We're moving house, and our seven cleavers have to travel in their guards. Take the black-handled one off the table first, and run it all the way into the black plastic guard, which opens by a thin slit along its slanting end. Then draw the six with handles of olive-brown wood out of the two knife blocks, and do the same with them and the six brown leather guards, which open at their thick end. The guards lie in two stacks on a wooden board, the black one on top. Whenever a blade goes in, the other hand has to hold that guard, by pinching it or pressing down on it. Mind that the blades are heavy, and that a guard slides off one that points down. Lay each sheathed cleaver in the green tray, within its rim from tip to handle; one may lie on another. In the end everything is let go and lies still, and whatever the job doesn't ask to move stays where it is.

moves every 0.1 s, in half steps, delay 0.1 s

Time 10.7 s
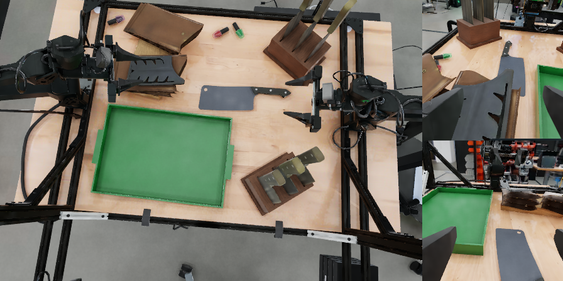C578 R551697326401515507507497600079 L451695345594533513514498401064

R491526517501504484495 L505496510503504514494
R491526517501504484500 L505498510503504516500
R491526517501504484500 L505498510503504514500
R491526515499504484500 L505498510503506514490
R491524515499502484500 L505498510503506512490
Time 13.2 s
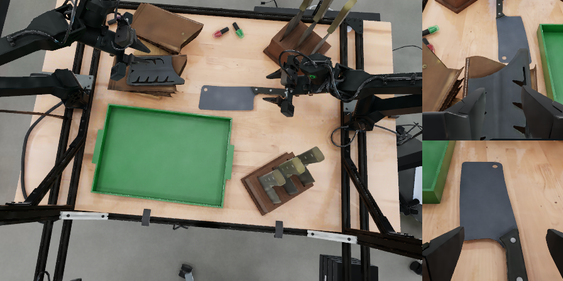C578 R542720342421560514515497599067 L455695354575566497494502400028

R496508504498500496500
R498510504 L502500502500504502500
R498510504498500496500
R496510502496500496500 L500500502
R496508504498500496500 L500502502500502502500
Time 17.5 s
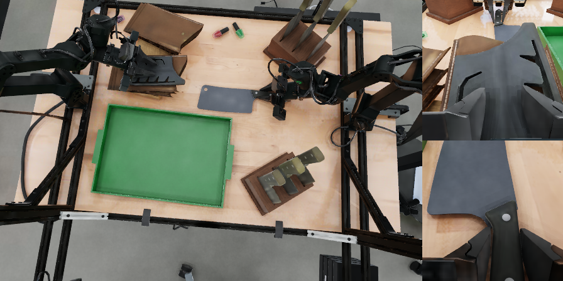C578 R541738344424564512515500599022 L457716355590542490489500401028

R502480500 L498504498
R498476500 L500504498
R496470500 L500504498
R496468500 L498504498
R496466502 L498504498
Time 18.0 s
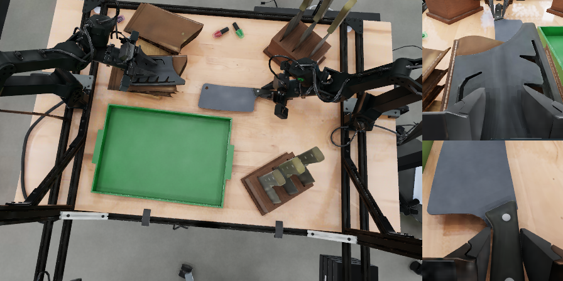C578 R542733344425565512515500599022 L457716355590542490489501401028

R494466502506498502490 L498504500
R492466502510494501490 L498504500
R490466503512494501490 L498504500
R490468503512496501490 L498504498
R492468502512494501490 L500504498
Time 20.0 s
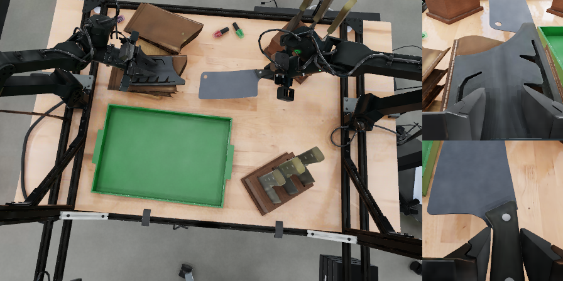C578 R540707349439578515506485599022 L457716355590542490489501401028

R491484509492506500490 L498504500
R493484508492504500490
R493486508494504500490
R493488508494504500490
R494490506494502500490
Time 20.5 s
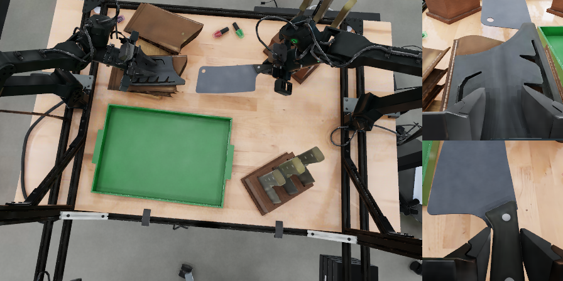C578 R538704352440579512510492599022 L457716355590542490489500401028

R494488506
R494490504496502502490
R494490504
R494490504498502502490
R494488506498502502490
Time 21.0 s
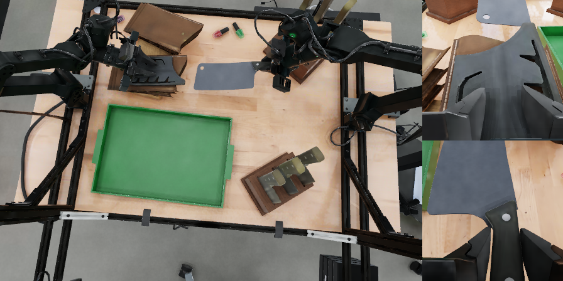C578 R537703353440579511512495599022 L457716355590542490489500401028

R494490506496502502490
R494490504496502504490
R494488504
R494488504498502502490
R494488504496504502490
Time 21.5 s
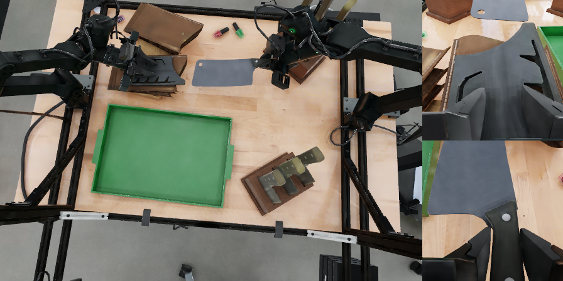C578 R536701354439578510513498599022 L457716355590542490489500401028

R496492504
R498494500
hold
hold
R498496502
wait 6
R496500500
R492500500 L500504498
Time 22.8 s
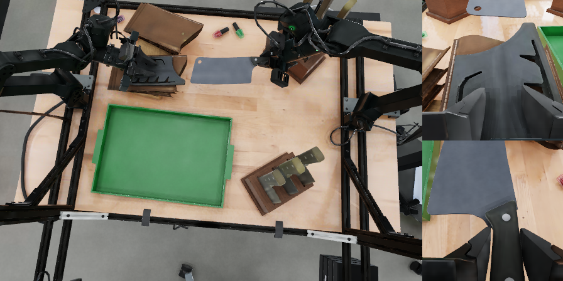C578 R535700355438578510515499599022 L457716355590542490489500401028

R492500502502498500490
R492500502
R490500505
R490500505
R490500503
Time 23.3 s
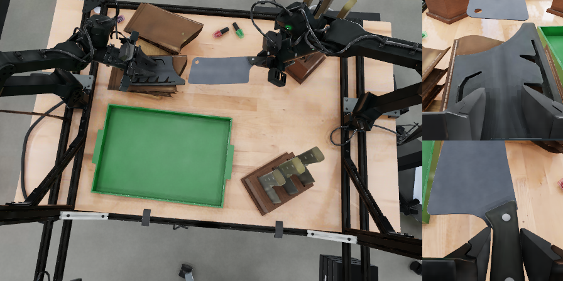C578 R533700355438578510514499599022 L457716355590542490489501401028

R490502503
R490502503
R494502502
R494500500
R490502501
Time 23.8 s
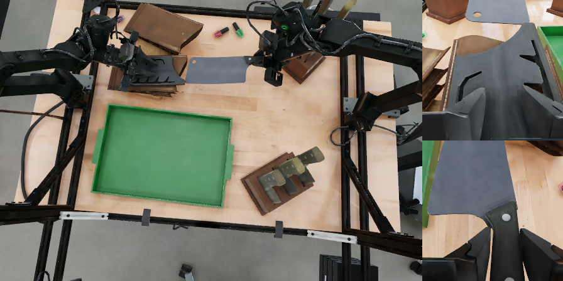C578 R531700356438578510514499599022 L457716355590542490489501401028

R490502503
R492502502
R492502500
R490500501
R490502503
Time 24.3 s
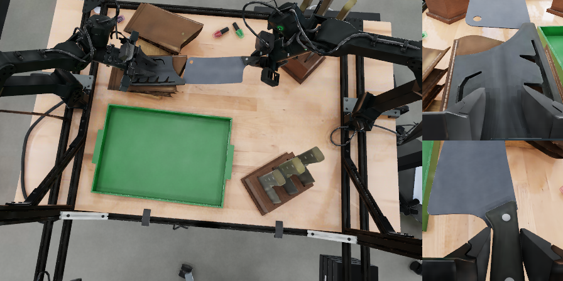C578 R529701356438578510514499599022 L457716355590542490489501401028

R494502502
hold
hold
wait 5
R488504503
R476504503
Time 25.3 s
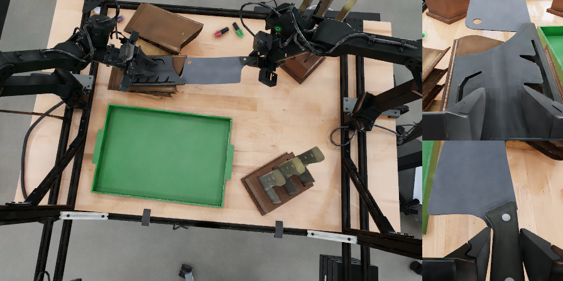C578 R527701356438578510514499599022 L457716354590542490489501401028

R470506504
R478504501
R480504501
R476506501
R470506502
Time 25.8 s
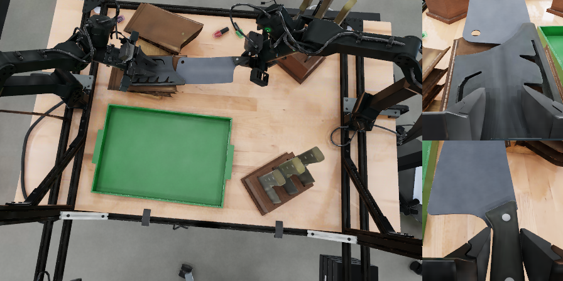C578 R521703356438578510514499599022 L457716354590542490489501401028

R470506502500500502490
R470506502
R470506502
R480502499
R480504501
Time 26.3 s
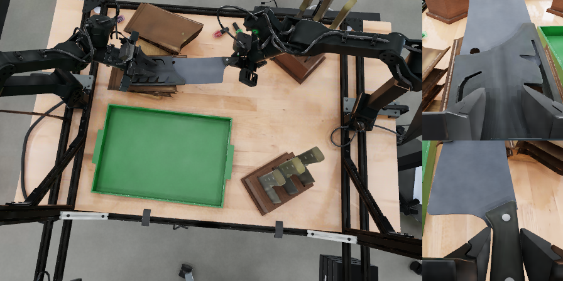C578 R514704357438578510514499599022 L457716354590542490489501401028

R476504503
R470506502
R470504502
R470506504
R470504502
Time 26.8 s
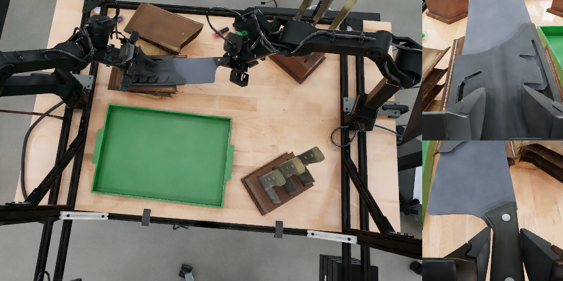C578 R508706357438578510514499599022 L457716354590542490489501401028

R470506502
R470506502
R470504502
R472504502
R472504504
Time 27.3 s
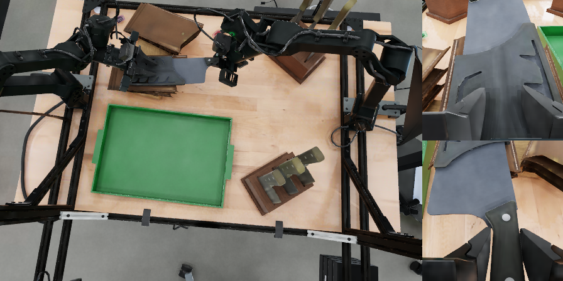C578 R501708358438578510514499599022 L457716354590542490489501401028

R470504504
R470506502
R470504502
R470506502
R470504502
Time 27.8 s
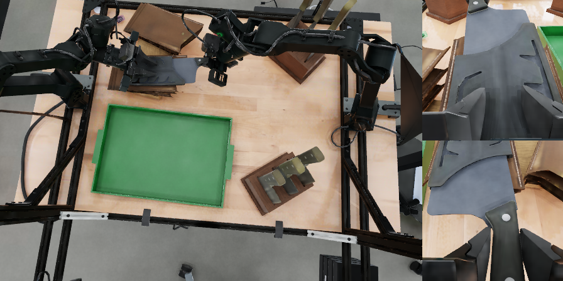C578 R493709359438578510514499599022 L457716354590542490489501401028

R482502501
R482502501
R474504502
R482504501
R488502501
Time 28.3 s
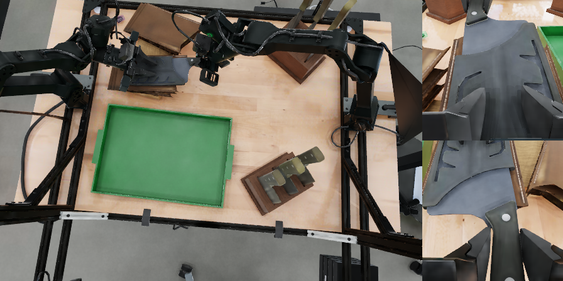C578 R488711359438578510514499599022 L457716354590542490489501401028

R490502501
R486502501500502502490
R486504501
R492500500
hold
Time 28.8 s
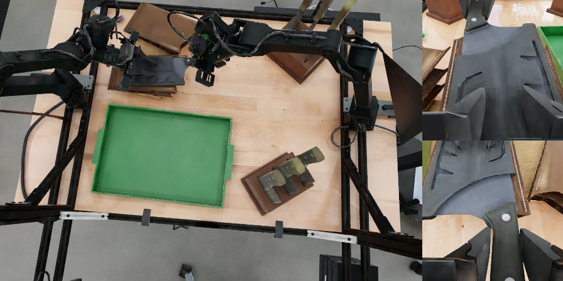C578 R485712359438578510515499599022 L457716354590542490489501401028

hold
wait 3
L500488500
L500476500502500502500
L502468500
L502470502502500500500
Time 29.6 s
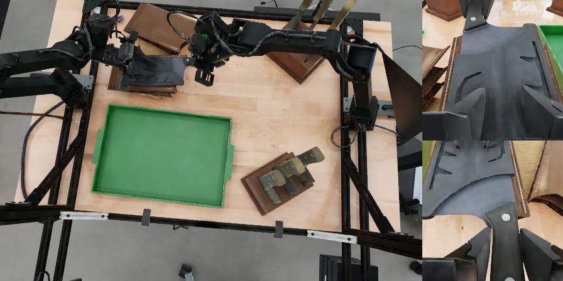C578 R485711360438577510515499599022 L456715354589544490489499401028

R500500500500500504490 L504470502502500506500
R500500500500500508490 L504468502503500512500
R500500500501500510490 L504466500503498514500
R498498498501498510490 L504466500503498514500
R498498500500500508490 L506470500503500512500
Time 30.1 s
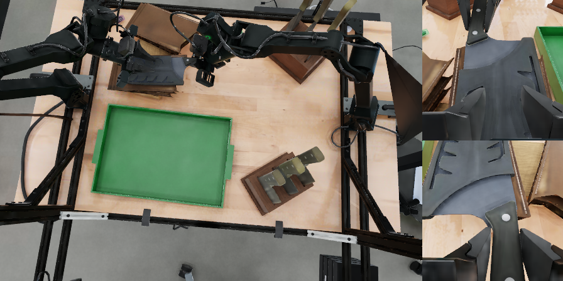C578 R485712360434574511515499599022 L457708354585552491490499401028

R498496498501500510490 L504470502503500512500
R498494498501500512490 L504468500503498514500
R500494502501500512490 L504466502503498514500
R500494500501500510490 L504470502501498514500
R500494500501500510490 L504472502501500512500
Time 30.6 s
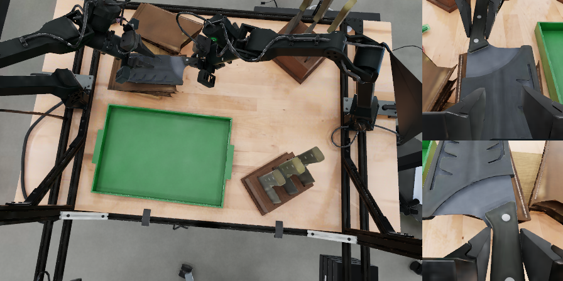C578 R484711360428568511515500599022 L458702354577563492491500400028

R498494500502500508490 L504478500502500508500
R498496500500500508490 L504480500502500506500
R500494500500500508490 L504480500502498508500
R500492500500500508490 L504480502502498508500
R500490500500500508490 L504480502502500506500
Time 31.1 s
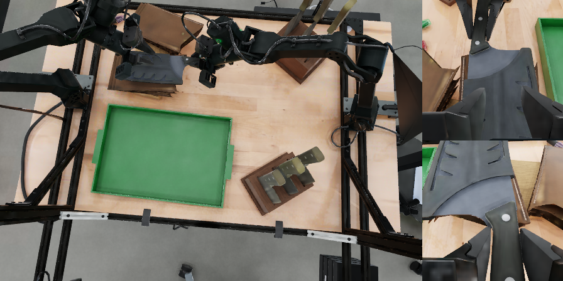C578 R484710360423563512515500599022 L458697354571570494491500400028

R500494500500500508490 L504482500500500506500
R500494500500500508490 L502482500500500506500
R500494500500500506490 L502484500
R500492500500500506490 L502484502502500504500
R500494498 L504486502
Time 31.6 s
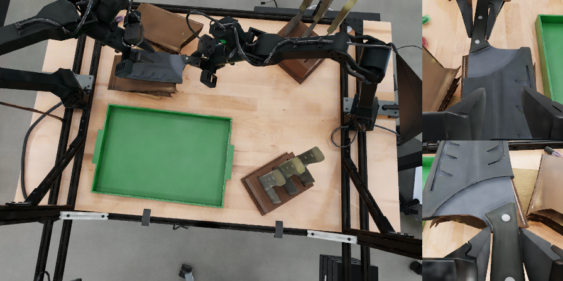C578 R484709360420559512515500599022 L458694354567574494491499400028

R500494496500498506490 L504484502502500504500
R500494498500500506490 L504486500500500504500
R500496500 L502488500
R500490500503500510490 L502490500502500500500
R500488502503500516490 L502492500
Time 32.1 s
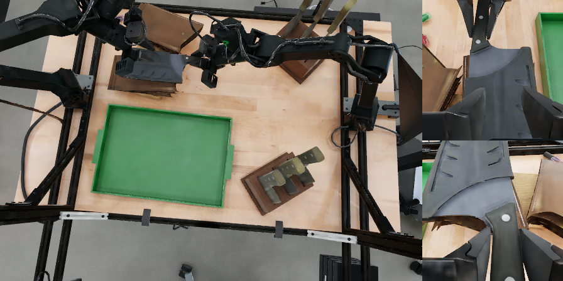C578 R484708359418555512515501599022 L459692354564577494492500400028

R500486500501500518490 L502494500
R500486500501500516490 L502492502500500500500
R500490498501500512490 L502492502
R500492498500500508490 L502492502
R502494500500500506490 L502494500
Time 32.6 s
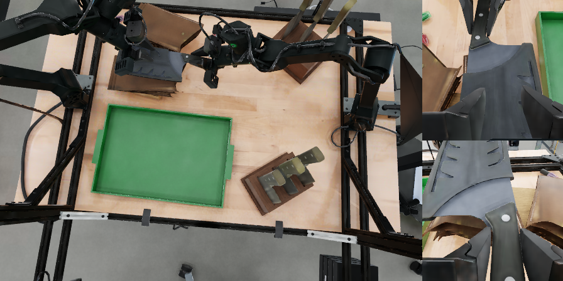C578 R484706359412545513515501599022 L459692354563578494491499400028

R500496500 L502494500
L502496502
L504494502
L502496502
L502496500
L502496502
L502494500
L502494500
L502494500
L502494502
L502494500
L502494500
L502496500
L502496500
L502494502
L502494502
L502494500
L502494500
L502496500
L502494500
L502496502
L502494500
L502494500
L502494502
L502494502
R493504482500500498490 L502494500
R476512431498498496490 L502494500
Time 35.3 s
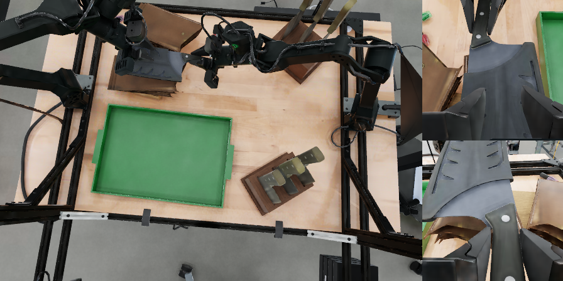C578 R484706359411543513515501599022 L459692354563578494492500400028

R460524370498496494490 L502494500
R459534326498494492490 L502494500
R471536317500496494490 L502494500
R486528337 L502494502
R495518392500498498490 L502494502
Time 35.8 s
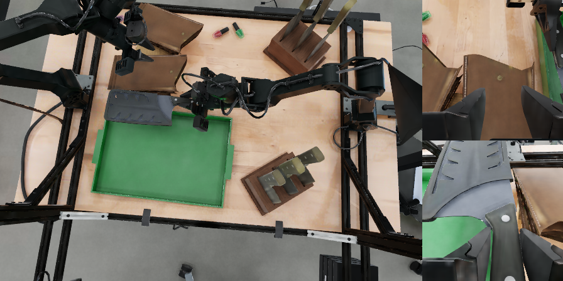C578 R476712323412547509511502599022 L459692354563578494492500400028

R500506460 L502494502
L502494500
R500502504 L502494500
L502496500
L502494502
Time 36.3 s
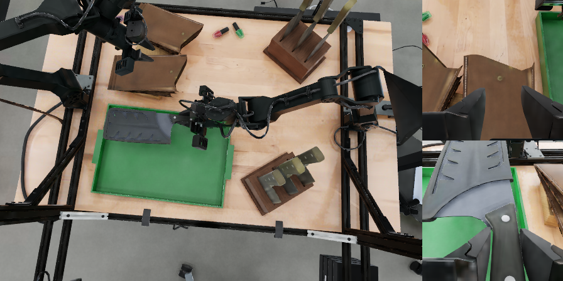C578 R476713314412547508510501599022 L459692354563578494492500400028

L502496500
L502496502
L502494500
L500496500
L502494500
L502494500
L502494500
L502494502
L502494502
hold
L502496500
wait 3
R500530500498500498490
R500560502
R500554502
R500548500500500494490
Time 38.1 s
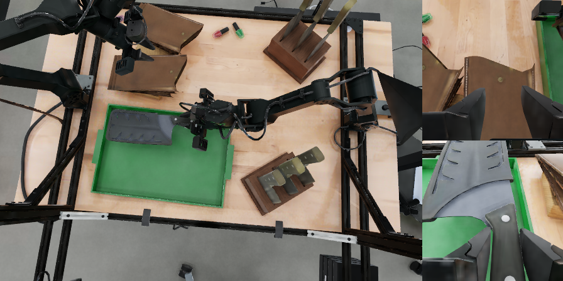C578 R476720314413548509511502599022 L459691354563577495491500400028

R498546498500500492490
R500558500499500488490
R500558500499500488490
R498540500498500492490
R500530498498500494490
